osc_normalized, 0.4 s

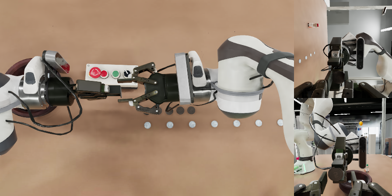R 405 -57 254, -8 100 -1, 100 8 0, 50. L 402 -45 262, 3 -100 1, 0 1 100, 27. Camera 267 -113 892, 18 -2 -98, 2 -100 2

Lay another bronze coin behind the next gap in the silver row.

[0.000, 0.000, 0.000, 0.000, 0.000, 0.000, -0.13, -0.001, -0.003, 0.000, 0.000, 0.000, 0.000, 1.00]
